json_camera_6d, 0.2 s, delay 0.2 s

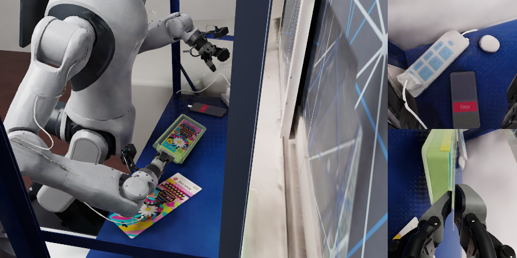R -89 85 1180, 35 -44 83, 40 -73 -55, 2. L 122 -270 1465, 73 68 3, -45 51 -73, 121. Camera 803, 0 -84 -55
{"right": {"position": [-0.089, 0.085, 1.180], "rotation": [-0.848, -0.523, 0.078, 0.401, -0.731, -0.552], "gripper": 0.002}, "left": {"position": [0.122, -0.270, 1.465], "rotation": [0.512, -0.525, -0.679, -0.448, 0.512, -0.733], "gripper": 0.121}}

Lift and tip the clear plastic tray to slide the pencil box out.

{"right": {"position": [-0.034, 0.099, 1.152], "rotation": [-0.687, -0.698, -0.204, 0.683, -0.523, -0.510], "gripper": 0.000}, "left": {"position": [0.122, -0.270, 1.465], "rotation": [0.512, -0.525, -0.679, -0.448, 0.512, -0.733], "gripper": 0.121}}
